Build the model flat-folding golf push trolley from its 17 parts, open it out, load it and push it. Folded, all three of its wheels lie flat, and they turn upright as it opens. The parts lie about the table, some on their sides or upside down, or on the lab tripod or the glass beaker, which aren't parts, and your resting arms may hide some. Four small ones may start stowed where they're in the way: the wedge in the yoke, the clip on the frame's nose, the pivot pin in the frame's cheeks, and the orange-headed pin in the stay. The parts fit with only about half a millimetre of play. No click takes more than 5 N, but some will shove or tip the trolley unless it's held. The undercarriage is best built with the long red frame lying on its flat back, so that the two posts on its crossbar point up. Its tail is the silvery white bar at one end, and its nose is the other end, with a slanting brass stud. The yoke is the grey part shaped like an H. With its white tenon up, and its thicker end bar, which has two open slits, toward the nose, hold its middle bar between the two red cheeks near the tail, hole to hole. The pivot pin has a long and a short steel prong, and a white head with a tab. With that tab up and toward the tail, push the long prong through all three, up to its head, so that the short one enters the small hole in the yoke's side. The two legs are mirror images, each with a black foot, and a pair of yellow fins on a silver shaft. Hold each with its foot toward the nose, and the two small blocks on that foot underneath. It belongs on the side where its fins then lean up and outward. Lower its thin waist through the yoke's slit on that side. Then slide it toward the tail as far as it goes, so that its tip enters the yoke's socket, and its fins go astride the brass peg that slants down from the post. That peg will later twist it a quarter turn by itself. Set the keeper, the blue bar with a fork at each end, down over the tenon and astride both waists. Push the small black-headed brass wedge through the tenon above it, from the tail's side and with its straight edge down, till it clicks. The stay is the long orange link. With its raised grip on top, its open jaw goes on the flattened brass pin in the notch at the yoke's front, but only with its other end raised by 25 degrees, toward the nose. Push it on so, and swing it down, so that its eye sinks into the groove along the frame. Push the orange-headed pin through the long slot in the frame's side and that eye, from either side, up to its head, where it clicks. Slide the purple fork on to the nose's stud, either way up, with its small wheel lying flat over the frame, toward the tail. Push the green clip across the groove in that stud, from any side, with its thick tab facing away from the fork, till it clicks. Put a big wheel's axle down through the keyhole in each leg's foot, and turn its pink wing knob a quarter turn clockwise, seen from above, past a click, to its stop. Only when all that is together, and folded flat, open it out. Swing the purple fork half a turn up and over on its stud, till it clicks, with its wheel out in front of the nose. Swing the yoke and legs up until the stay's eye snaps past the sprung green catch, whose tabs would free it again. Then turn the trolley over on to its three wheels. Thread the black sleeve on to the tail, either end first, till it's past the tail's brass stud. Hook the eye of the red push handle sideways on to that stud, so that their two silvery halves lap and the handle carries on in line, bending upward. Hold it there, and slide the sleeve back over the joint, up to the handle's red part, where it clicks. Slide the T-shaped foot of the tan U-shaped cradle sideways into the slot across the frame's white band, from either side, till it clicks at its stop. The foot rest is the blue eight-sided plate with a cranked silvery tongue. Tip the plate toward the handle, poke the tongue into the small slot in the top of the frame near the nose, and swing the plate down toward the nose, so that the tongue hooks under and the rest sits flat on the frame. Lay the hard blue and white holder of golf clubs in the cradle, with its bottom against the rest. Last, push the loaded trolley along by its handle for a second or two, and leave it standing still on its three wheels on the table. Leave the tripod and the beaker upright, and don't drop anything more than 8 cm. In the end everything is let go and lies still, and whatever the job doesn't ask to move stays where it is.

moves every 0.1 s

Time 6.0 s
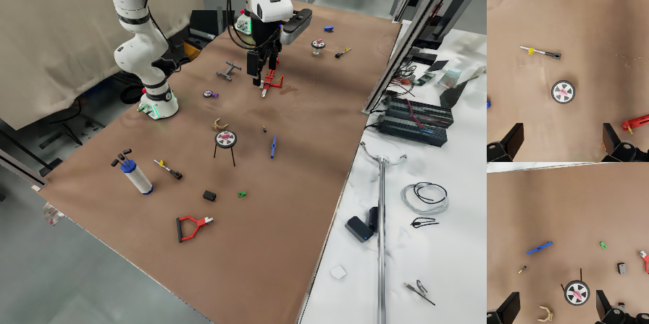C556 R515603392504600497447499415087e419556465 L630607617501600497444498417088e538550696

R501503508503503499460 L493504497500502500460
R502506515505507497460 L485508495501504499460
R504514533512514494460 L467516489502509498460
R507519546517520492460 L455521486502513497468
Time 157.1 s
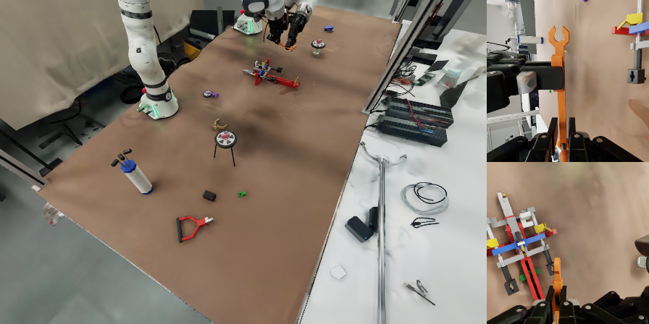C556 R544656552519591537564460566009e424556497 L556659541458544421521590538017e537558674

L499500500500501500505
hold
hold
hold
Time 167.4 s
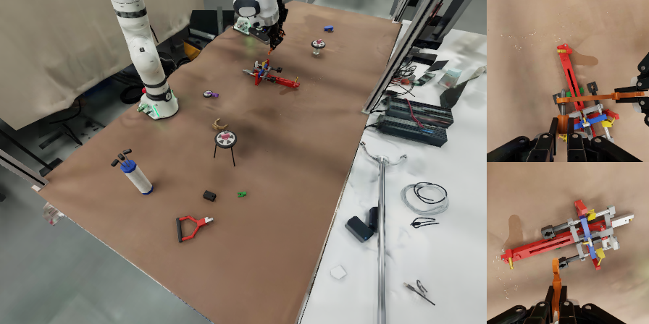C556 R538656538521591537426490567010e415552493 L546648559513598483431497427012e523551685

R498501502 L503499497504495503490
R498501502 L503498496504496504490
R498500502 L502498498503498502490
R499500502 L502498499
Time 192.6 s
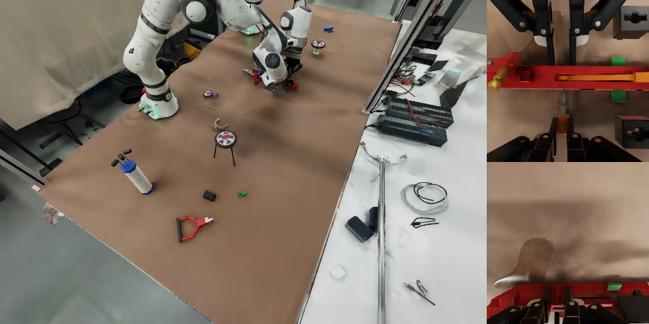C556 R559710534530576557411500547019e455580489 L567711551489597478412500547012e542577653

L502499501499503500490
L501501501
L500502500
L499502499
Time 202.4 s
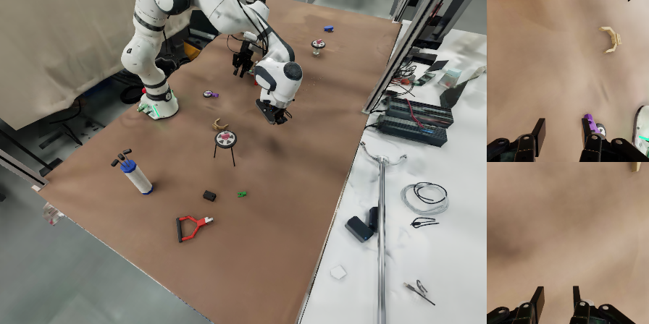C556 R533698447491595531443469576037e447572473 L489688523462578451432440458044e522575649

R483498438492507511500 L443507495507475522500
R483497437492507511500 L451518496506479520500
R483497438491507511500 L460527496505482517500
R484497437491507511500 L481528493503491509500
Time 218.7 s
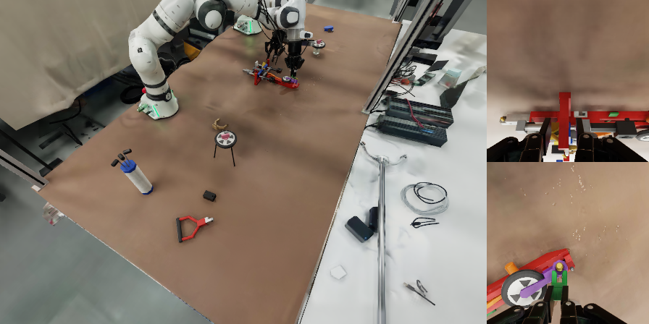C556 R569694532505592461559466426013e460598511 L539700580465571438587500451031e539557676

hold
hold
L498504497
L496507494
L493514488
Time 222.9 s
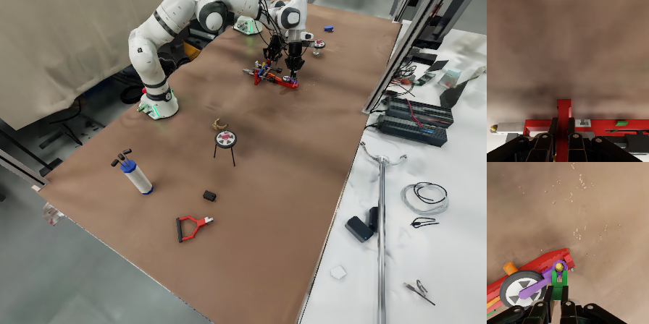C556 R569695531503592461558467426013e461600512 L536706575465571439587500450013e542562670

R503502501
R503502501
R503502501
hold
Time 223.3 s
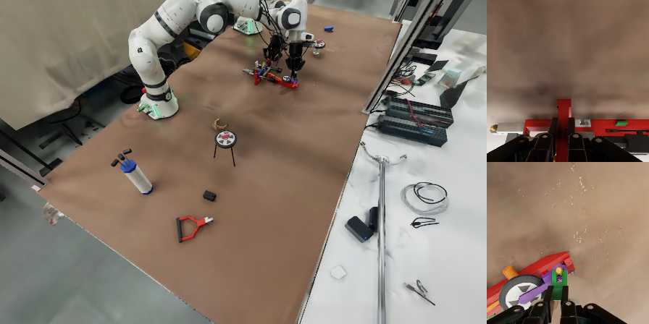C556 R570696532503592461558467426013e462602512 L536706575465571439587500450013e542562670

R500501500
hold
R501500500
R502501501
R503502501
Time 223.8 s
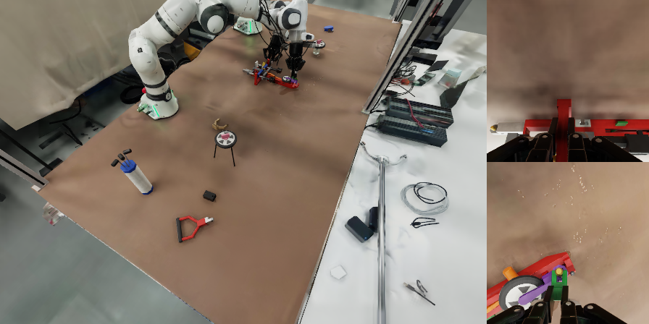C556 R571696532503592461558467426013e462603512 L536706575465571439587500450013e542562670

R505503502
R504503501
R504503501
R504503501
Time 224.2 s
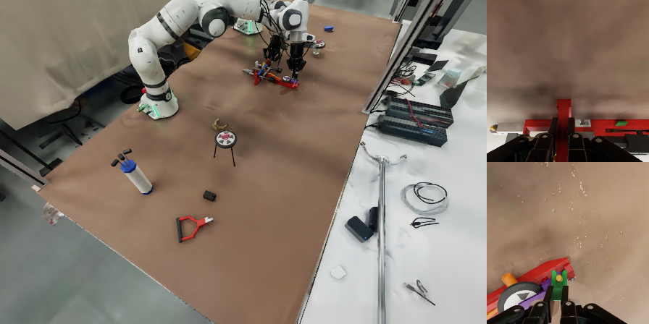C556 R572697532503592461558467426013e463606513 L536706575465571439587500450013e542562670

R502502501
R502502501
R502502501
R502502501
R502502501
R502502501
R502502501
R502502501
R502502501
R502502501
R502502501
R502502501
R502502501
R501501500
R500500500
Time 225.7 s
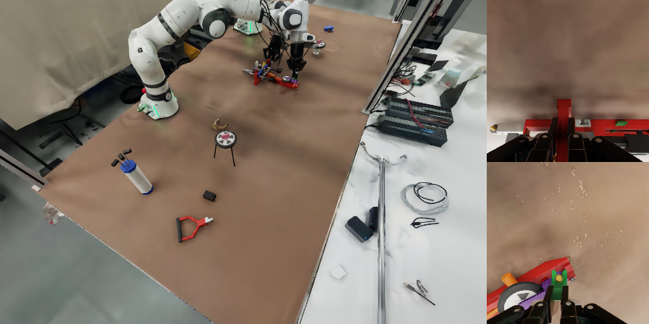C556 R572697532502592461558467426013e463607513 L536706575465571439587500451013e542562670

R501501500
R503502501
R503502501
R503502501
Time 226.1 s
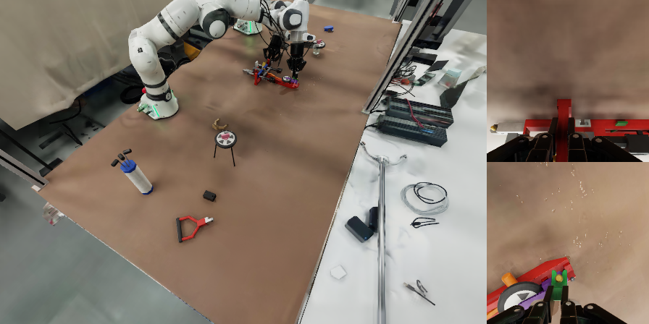C556 R572697532502592461558467426013e463608513 L536706575465571439587500451013e542562670

R502502501
R502502501
R502502501
R502502501
R502502501
R502502501
R502502501
R502502501
R502502501
R502502501
R502502501
R502502501500499499514 L500500500500500500514
R502502501500499499511 L500500500500500500512
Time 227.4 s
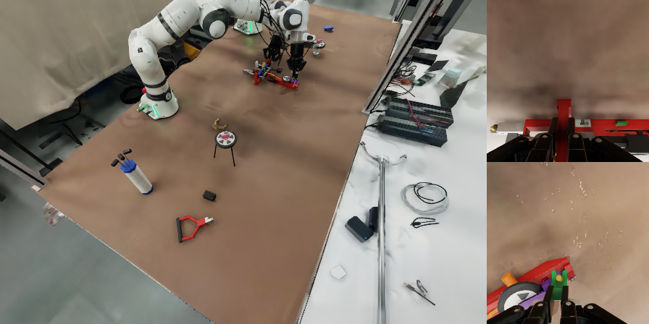C556 R572698532502592461559467426017e463608513 L536706575465571439587501451017e542562670

R502502501500500499510 L500500500500500500512
R502498501
R501496502
hold
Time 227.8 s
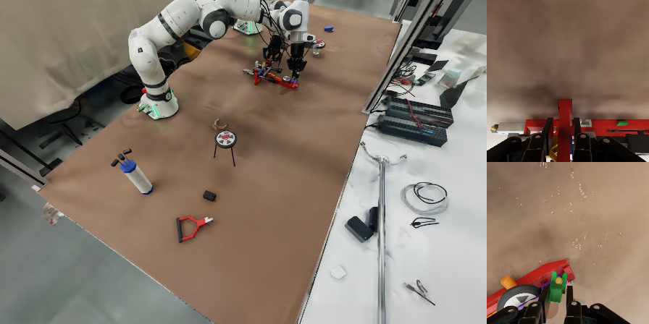C556 R573698533503592461558466426023e463608513 L536707575465571439587501450025e542562670

hold
hold
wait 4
R500492503 L503494505500500500507
R500485506 L506487510500500500507
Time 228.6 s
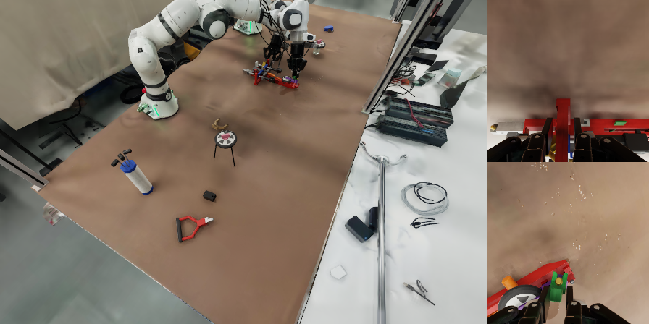C556 R573696533503592461558466426023e462607514 L537705576465571439587500451030e541561672

R488475516495494499500 L519478523502502497506
R477470525489489498500 L529473530505504494500
R460476531482484495500 L543475533508506491500
R454485531478481494500 L547481531509508490500
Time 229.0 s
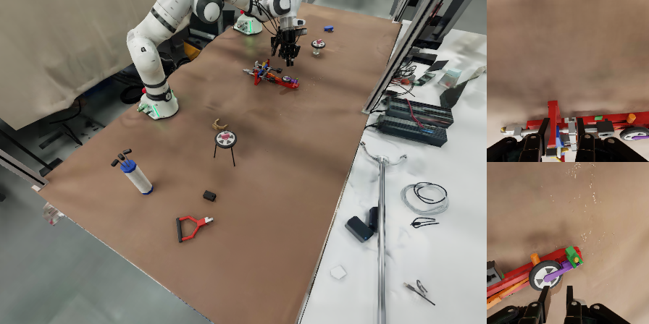C556 R565686543512585449567455441023e456596520 L549696586470578445584495446033e535554682

R451494528476481495500 L551486530510508490500
R452493529476482495500 L551485529511508490500
R454490529475484496500 L551484529511508490500
R452490529474484497500 L551484529511509490500
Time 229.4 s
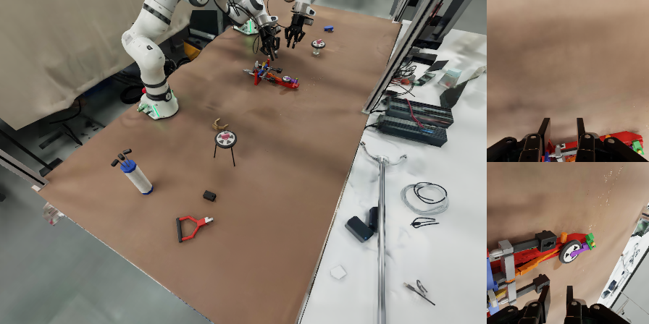C556 R541682558537558427575436487023e440587534 L575689599479590462575489434033e533551690

R455490528474486498500 L552486529511509491500
R459491527475488498500 L552485528512509491500
R473493518482493499500 L551485528512509492500
R484496511488496500500 L552485528512509492500
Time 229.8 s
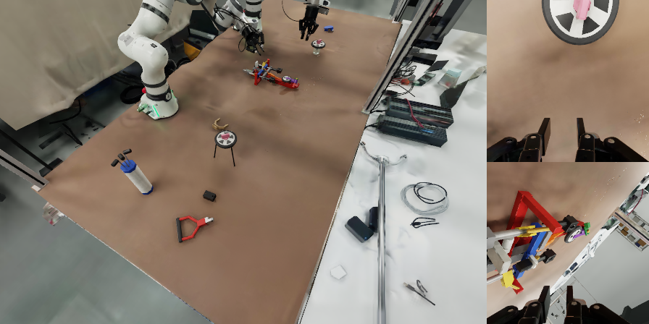C556 R525680569549533419574435518023e431591544 L597682611488597479563491423033e536550694

R498496502495498500500 L553486528512509492500
R501498500 L553487527513509492500
L551490526513509493500
L550493526512508494500
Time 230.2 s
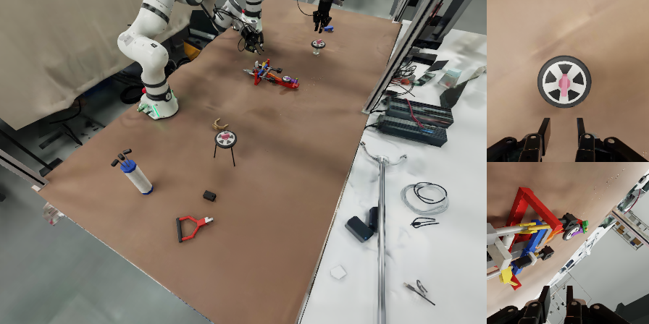C556 R525679569550531419574436521023e431592545 L620676623498600497551498414033e541552693

L529507515507504497500
L508518504
L496515498
L499504499
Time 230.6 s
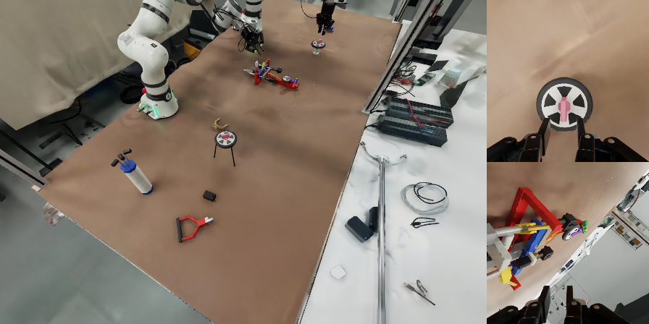C556 R525679569550531419573436521023e431592545 L624681625500600501549501413033e545554690

L501498501
hold
hold
hold
L500506501
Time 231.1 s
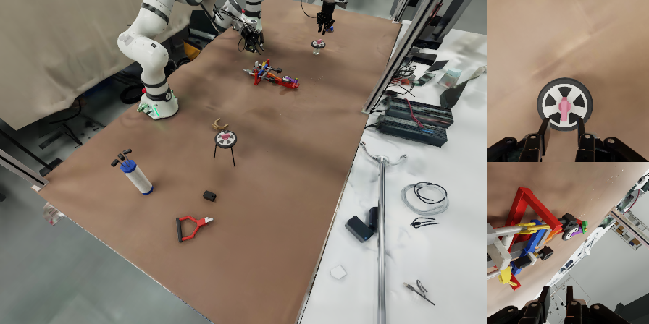C556 R525679569550531419573436521023e431592545 L624681625500600501550501413033e545554690

L500511501
L501524500499501500500
L501532500
L501530500
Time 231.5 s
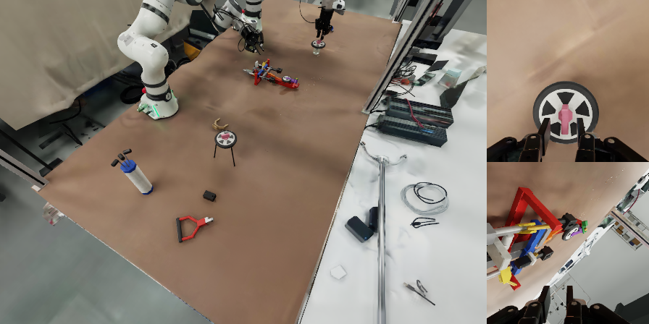C556 R525679569550531419573436521023e431592545 L624691626499600501549501413033e549556688

L501520499
L501508499
L500506499
L500503499
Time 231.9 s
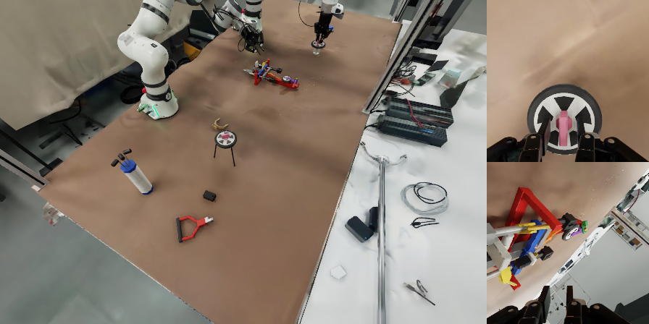C556 R525679569550531419573436521023e431592545 L624695626499600501549501413033e551558686

hold
hold
hold
L501500500500501500467
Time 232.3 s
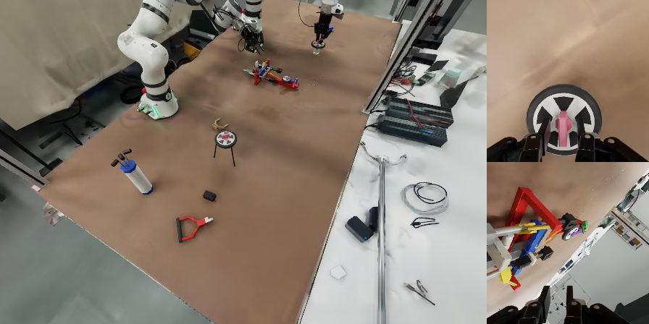C556 R525679569550531419573436521023e431592545 L624695626499600501549501413032e551558686

L500500500500501500467
L500500500500500500469
L500500500500500500479
L500500500500500500488
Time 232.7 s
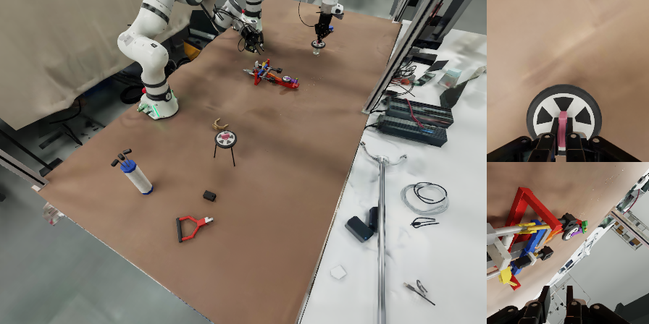C556 R525679569550531419573436521023e431592545 L624695626500600501548501412009e551558686

L500500500500500500491
L500500500500500500491
L500500500500500500491
L500492500
L500483500
L496463497500502500491
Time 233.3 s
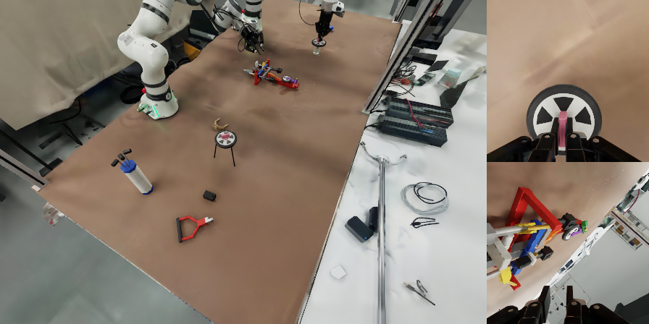C556 R525679569550531419573436521023e431592545 L625691625500600500548500412009e549557687

L492450494500504501491
L474461478500510501491
L460481465500515501491
L452499455500517500491
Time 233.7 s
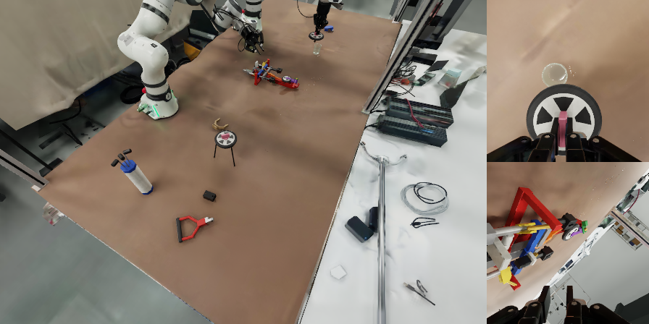C556 R525679569550531419573436521023e431592545 L612677614499600501532501405009e541553690

L457498459500517499491
L460497461500517499491
L457499460500517500491
L457501459500516500491
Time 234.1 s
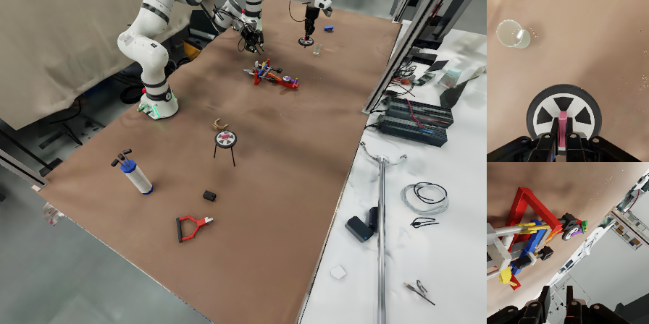C556 R525679569550531419573436521023e431592545 L595677599500600500509500400009e537553687

L459501459500516500491
L459500459500517500491
L457500458500517500491
L458501458500517499491
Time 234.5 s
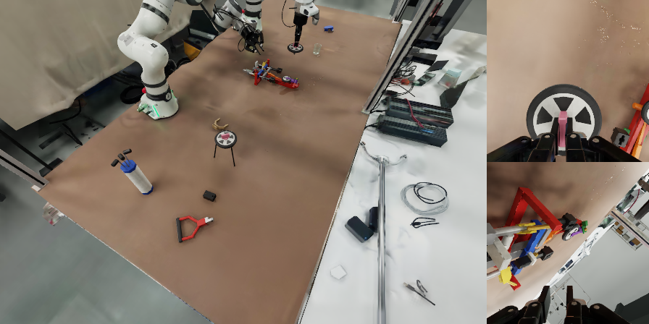C556 R525679569550531419573436521023e431592545 L574677579501600499479499402009e536556679

L458502458501517499491
L458502459501517500491
L458503458501517500491
L470514468500512500491
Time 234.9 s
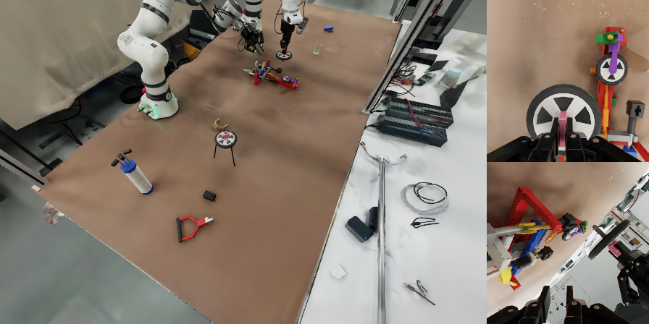C556 R525679569550531419573436521023e431592545 L555679562501600500456500410009e536561669

L480523478500508500491
L495519491500504500491
L500507496
L502498499
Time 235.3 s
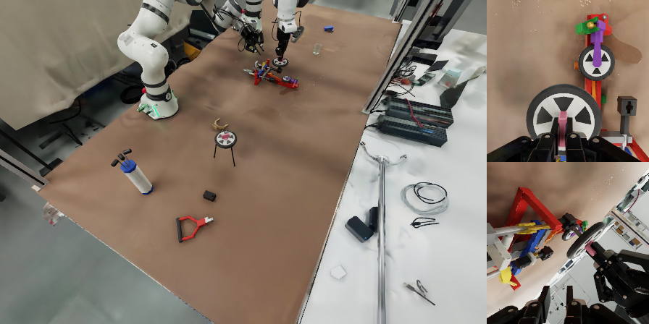C556 R525679569550531419573436521023e431592545 L552685558501600500451500413009e538565664

hold
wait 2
L500502500
L500504500501500500491
L500507500
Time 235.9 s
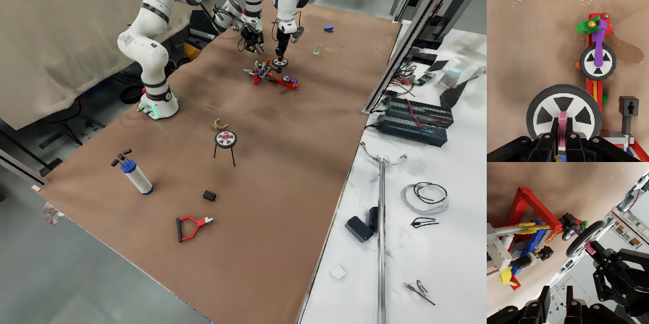C556 R525679569550531419573436521023e431592545 L552686558501600500451501413009e538565664

L500507499
L501507499
L500508499
L500509499
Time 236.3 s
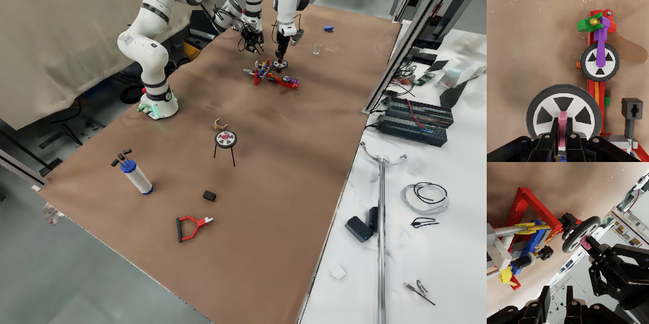C556 R525679569550531419573436521023e431592545 L552690558501600501451501413009e538566662

L500508499
L501507499
L501507499
L500505499
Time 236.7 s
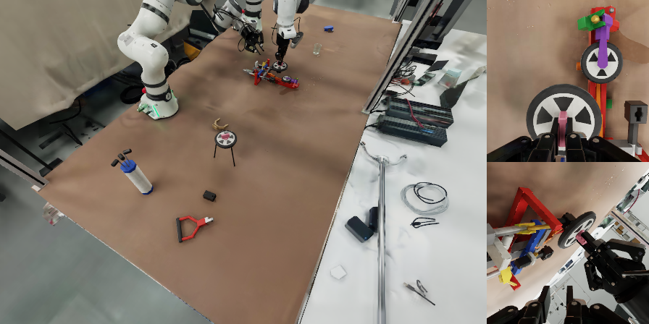C556 R525679569550531419573436521023e431592545 L552693558501600501451501413009e539568661

L500505499
L500506500
L500506500
L500503499
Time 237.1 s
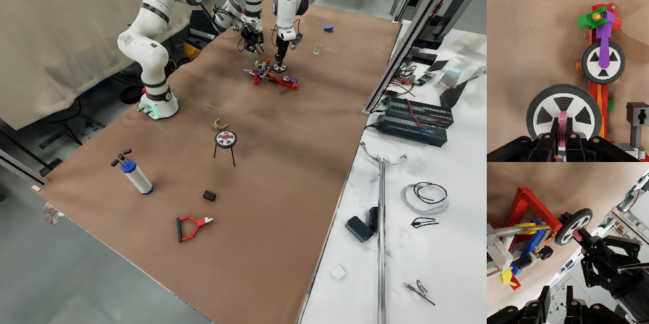C556 R525679569550531419573436521023e431592545 L552695558501600501451501413009e539568660

hold
hold
hold
L500500499501514500491
L500500499501529501491
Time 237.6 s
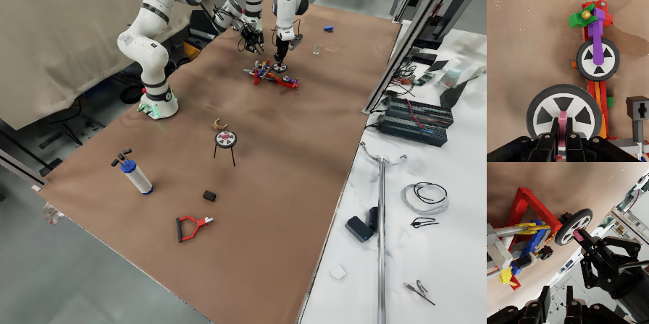C556 R525679569550531419573436521023e431592545 L552694558502600501443502418009e539568660

L501500499502533502491
L502501500502533502491
L500500500501534501491
L500500500500534501491
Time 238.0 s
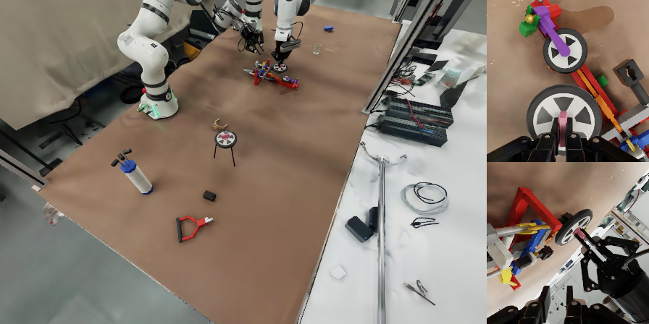C556 R525679569550531419573436521023e431592545 L552694557501600502407502463009e543570660

L500500501500534501491
L500501500500534501491
L500501500500530501491
L500501501501526502491
